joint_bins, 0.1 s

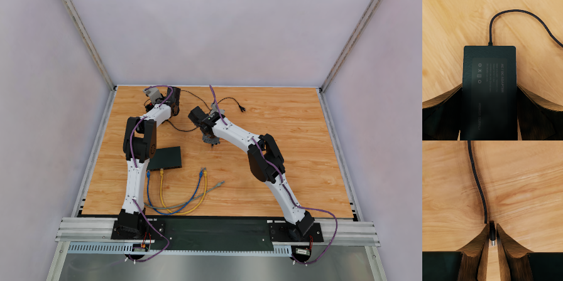R joints 44 139 119 -56 25 55, 396 18 29, 46 -14 -88, -24 -97 3, 8. L joints -11 141 107 -23 -51 -49, 567 310 19, 49 69 -53, 81 -59 0, 56. Camera -152 20 963, 51 1 -86, 1 -100 0

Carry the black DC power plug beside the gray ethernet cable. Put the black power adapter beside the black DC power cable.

128 128 128 128 128 128 0 128 128 128 128 128 128 43
